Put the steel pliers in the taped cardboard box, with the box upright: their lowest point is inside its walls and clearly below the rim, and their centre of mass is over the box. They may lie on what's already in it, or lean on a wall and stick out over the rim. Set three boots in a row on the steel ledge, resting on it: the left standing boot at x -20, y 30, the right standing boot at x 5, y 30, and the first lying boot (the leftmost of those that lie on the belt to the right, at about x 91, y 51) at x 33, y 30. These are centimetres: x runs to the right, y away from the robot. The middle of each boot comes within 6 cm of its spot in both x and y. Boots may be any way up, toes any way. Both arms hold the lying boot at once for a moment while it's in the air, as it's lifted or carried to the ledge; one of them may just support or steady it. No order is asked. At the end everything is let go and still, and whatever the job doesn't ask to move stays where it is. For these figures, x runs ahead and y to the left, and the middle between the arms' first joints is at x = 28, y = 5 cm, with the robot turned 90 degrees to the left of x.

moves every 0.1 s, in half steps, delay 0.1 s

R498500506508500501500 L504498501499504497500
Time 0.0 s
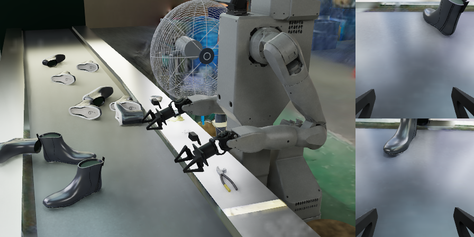C520 R456688734413537468465498594089e607677785 L500686616413536466464501593089e647676678

R492496510516502502500 L508494496497506497500
R488494517529502502500 L516490497496514494500
R484490520537502503500 L524488498495520492500
R480486525538502505500 L530486494491522488500
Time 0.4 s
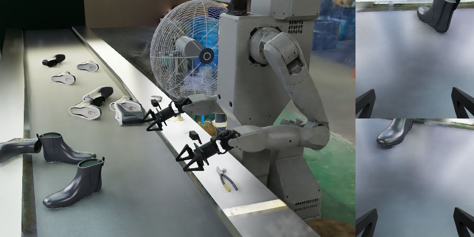C520 R456689737413542475466485593089e605677787 L502685618412538473472503596089e650675673

R480484525538502505500 L529486496491522488500
R483488524539502504500 L526484499491524488500
R482486521539502504500 L529484498491524488500
R479486522540502506500 L529484496492524487500
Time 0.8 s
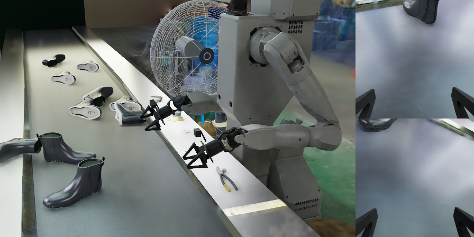C520 R454688742412546490468459585089e599677795 L507682618412544486489509599089e658671660

R478486524540502506500 L529486498492524487500
R480488527539502504500e460502524 L526484499491524488500
R479490529540504502500e459502519 L526486499491524488500
R480492527539504499500 L528488499491524488500
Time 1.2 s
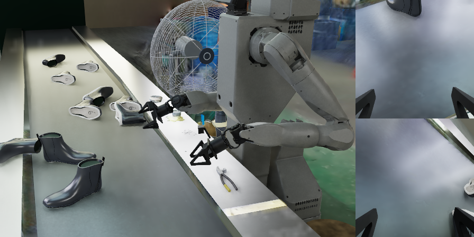C520 R451686748411544506472435570089e592678801 L512680619414552499507514599089e664665645

R478492526539500497500 L528488499491524488500
R474488537538504495500 L528488499491524488500
R476492536536504490500e502520424 L526490499493524489500
R474492542535504485500e483518443 L526490499493524489500
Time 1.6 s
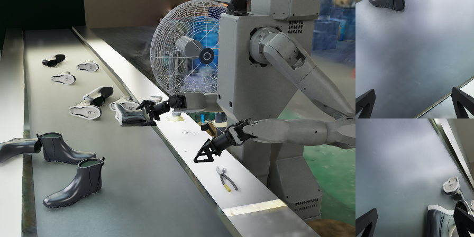C520 R448684754411543517471420552089e590679796 L517678619419558509523516596089e668658633

R468488552538504482500 L526492499491524488500
R463484561534504476500 L525492501491526488500
R458478563529504474500e420506522 L525494501491526488500
R456474569524504470500e415504516 L525496501491526488500
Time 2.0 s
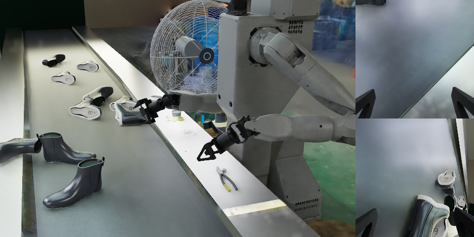C520 R444685764421553531457416532089e582682792 L523677620428566522543517589089e670648619

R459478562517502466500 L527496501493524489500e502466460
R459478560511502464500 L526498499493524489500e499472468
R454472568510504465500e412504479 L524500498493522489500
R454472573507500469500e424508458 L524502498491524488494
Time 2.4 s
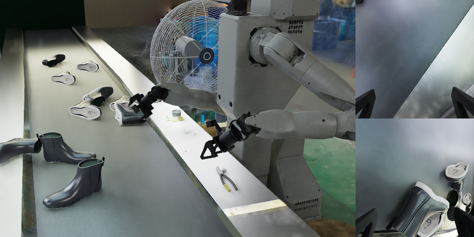C520 R438683776438568539436427525089e566682795 L529676621438572531559516579089e671641610

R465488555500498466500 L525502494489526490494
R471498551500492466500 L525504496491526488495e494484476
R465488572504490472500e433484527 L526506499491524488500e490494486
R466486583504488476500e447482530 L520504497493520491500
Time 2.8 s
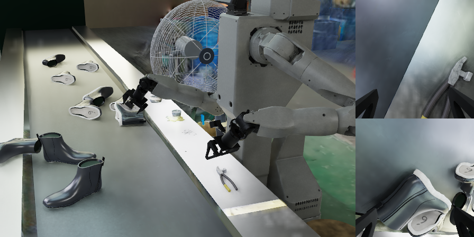C520 R433682789455581538419445521089e553681794 L535678622452579538574513566082e669634602

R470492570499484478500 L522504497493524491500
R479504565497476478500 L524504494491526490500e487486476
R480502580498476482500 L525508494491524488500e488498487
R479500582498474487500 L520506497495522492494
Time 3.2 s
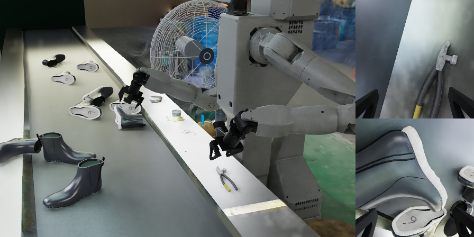C520 R428682802464588530409459509089e546678801 L541679622466584541585509551081e667631597

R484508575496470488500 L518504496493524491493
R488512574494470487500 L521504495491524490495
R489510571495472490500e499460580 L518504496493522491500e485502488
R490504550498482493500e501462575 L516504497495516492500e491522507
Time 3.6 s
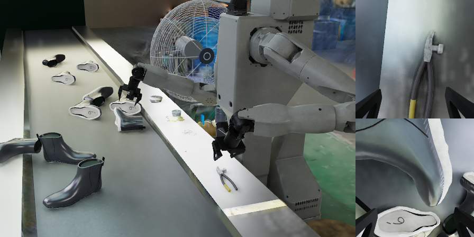C520 R426684815466592520406467493089e544674810 L544680622477587543592506538074e665628593

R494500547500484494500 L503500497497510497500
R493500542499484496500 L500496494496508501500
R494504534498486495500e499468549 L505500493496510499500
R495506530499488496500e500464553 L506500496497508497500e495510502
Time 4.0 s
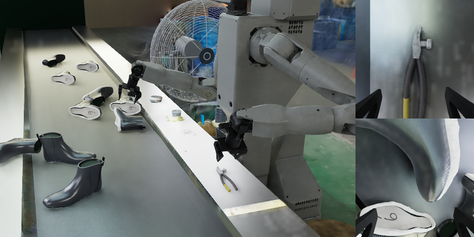C520 R424686823468594512406471481089e544668822 L548681623486589543596502528074e664630593

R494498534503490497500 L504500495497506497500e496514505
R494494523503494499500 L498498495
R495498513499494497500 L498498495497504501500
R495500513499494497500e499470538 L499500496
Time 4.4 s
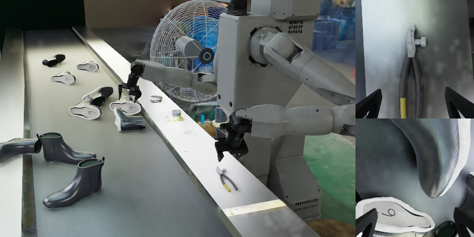C520 R423686828469595511407473476089e544664828 L549681623490590543597499525074e663631593

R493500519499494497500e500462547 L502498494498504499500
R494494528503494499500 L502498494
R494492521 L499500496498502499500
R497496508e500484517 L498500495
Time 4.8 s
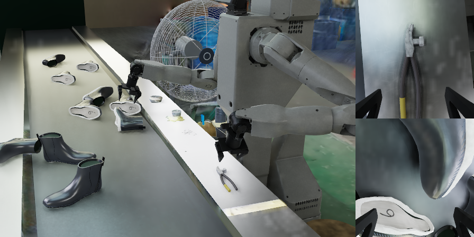C520 R423686830471595508408474472089e544659834 L550682623491590543597499523074e663631593

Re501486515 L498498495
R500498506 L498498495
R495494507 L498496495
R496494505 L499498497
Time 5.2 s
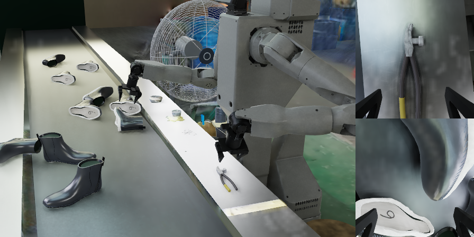C520 R423687830471596507408474472089e545658836 L550682623492590542597499522074e663630592

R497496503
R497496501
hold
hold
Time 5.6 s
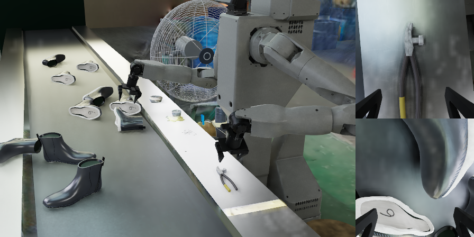C520 R423687830471595507408474472089e545657836 L550682623492590542597499522074e663630592

hold
R501500485
R504500472
R507498445
R509494429498502499500e496488511
R509496429e494484517
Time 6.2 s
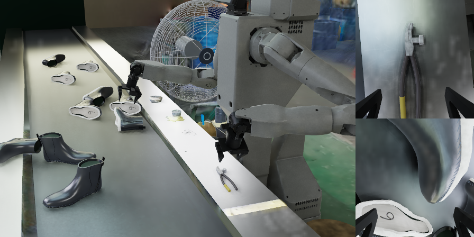C520 R424687824471595508407474473089e544657836 L550682623492590542597499522074e663630592

R506494460
R501490475
R503498467500502500500e493486512
R505498462e493480519
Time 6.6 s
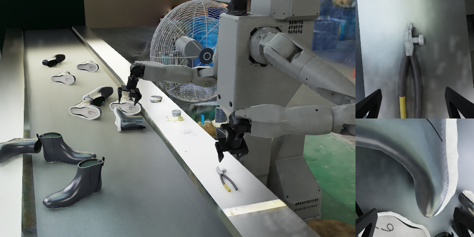C520 R425686816471595508407474474089e544656837 L550682623492590542597499522074e663630592

R503492475
R500490487
R502498484
R506502479e493478519
